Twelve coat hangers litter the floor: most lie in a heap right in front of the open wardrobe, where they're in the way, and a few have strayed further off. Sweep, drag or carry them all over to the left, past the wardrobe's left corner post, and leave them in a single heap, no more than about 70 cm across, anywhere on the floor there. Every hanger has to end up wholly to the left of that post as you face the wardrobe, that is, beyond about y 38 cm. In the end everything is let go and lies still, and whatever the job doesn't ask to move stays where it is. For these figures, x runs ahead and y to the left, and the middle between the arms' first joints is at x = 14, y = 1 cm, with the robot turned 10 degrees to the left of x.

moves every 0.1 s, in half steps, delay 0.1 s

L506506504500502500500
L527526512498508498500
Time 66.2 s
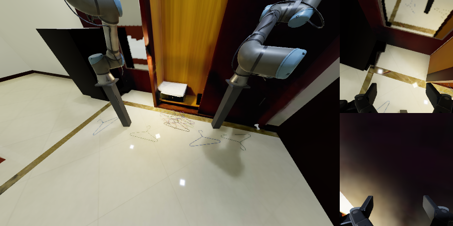C543 R685504504488549586599508509087 L333505570500589546600500499087

L560554525496518496500
L594584532494528494500
L628608532492536494500
L660630523490544495500
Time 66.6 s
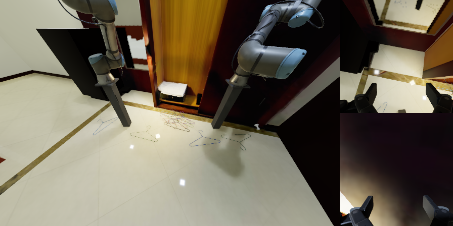C543 R685504504488549586599508509087 L344515574508590544599498487087

L687646503486548495500
L703656474486552495500
L709658441484552497500
L703658410486552499500
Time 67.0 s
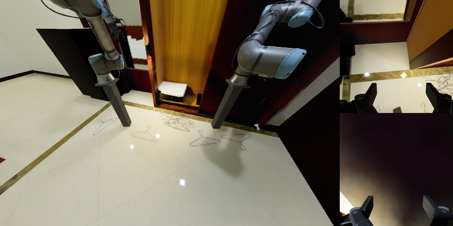C543 R685504504488549586599508509087 L373537575521592533592493462087

L687650385484550501500
L662638368486546501500
L632620364488542503500
L599598374490534503500
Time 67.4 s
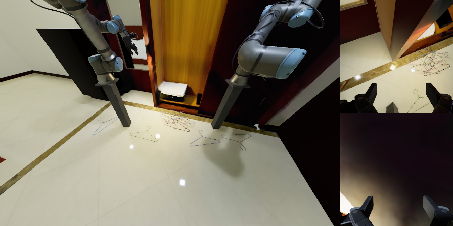C543 R685504504488549586599508509087 L410567553529595515574487434087

L568572398492526502500
L540544433496516502500
L516520469500508502500
L504504492
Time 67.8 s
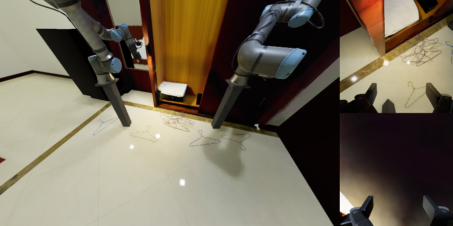C543 R685504504488549586599508509087 L422579536529595506563486424087

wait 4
L504502502
L512508505500502500500
L525520511502506500500
L537532514502510500500
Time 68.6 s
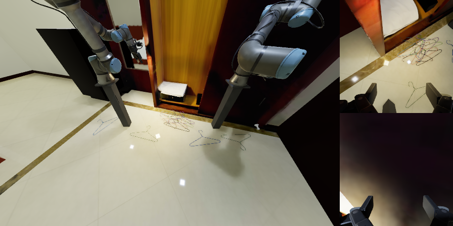C543 R685504504488549586599508509087 L423581536529595506562486423087

L551544515504514500500
L563556514504516500500
L573570510506518500500
L580584501506520498500
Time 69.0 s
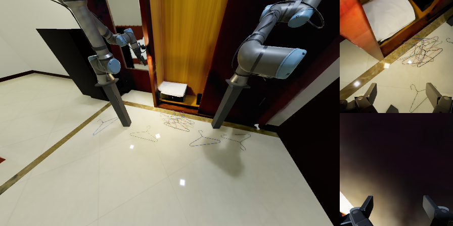C543 R685504504488549586599508509087 L432589539530595506555488418087

L587596489506522498500
L593608476506524498500
L594618460506524500500
L587628447508524498500
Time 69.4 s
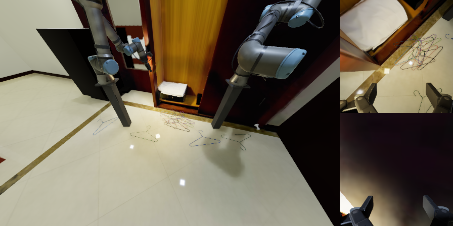C543 R685504504488549586599508509087 L448606537532595506543491410087

L580632431508524498500
L569636416506526498500
L558636404506526498500
L542634395506524496500
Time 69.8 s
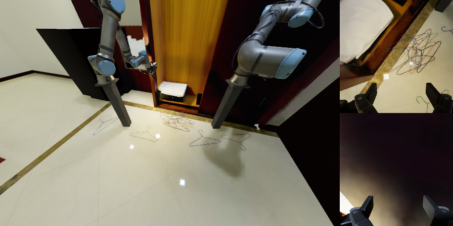C543 R685504504488549586599508509087 L462629524534594505529495404087

L528628392506522496500
L514618391504520498500
L502608396504520498500
L492594404504518498500
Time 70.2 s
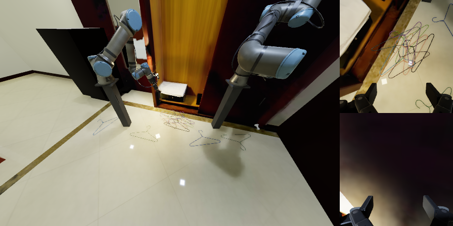C543 R685504504488549586599508509087 L467649508537593504516497401087

L487580417504516496500
L484562431502512498500
L485546447502508498500
L488528467
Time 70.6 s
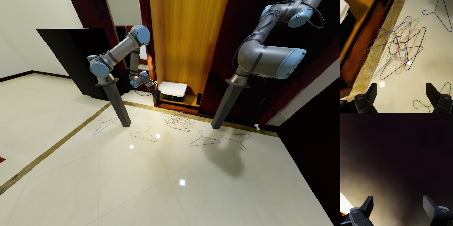C543 R685504504488549586599508509087 L465665491539592502506500400087

L495514484
L498504496
hold
hold
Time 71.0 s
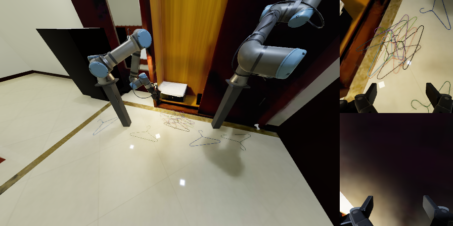C543 R685504504488549586599508509087 L464667488540592502504500400087

hold
L500510502500502502500
L509536510502508504500
L519572521506518508500
L530610532511526513500
L534640540513534517500
L535664544513540521500
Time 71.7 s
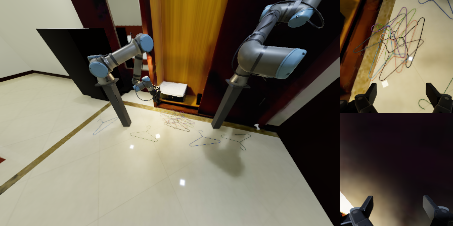C543 R685504504488549586599508509087 L468681492535594502493504400087

L531680542511546521500
L524690541511550523500
L516694537510552525500
L508690534510552525500
